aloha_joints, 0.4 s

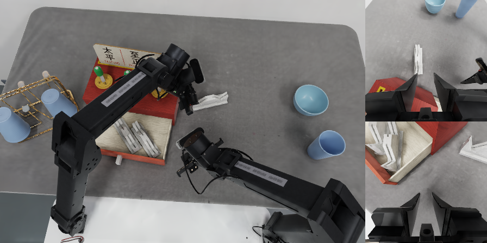R joints 53 86 45 -21 7 11, 229 -49 43, 35 29 -89, 63 -77 -1, 30. L joints -34 122 109 -49 21 33, 394 -42 133, 14 -54 -83, -95 -30 4, 38. Camera -1 -8 876, 38 0 -92, 5 -100 2
[-0.589, 2.123, 1.901, -0.860, 0.369, 0.580, 0.42, 0.918, 1.501, 0.792, -0.358, 0.115, 0.190, 0.33]

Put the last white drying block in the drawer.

[-0.585, 2.252, 1.987, -0.781, 0.351, 0.581, 0.43, 0.918, 1.501, 0.792, -0.358, 0.115, 0.190, 0.34]
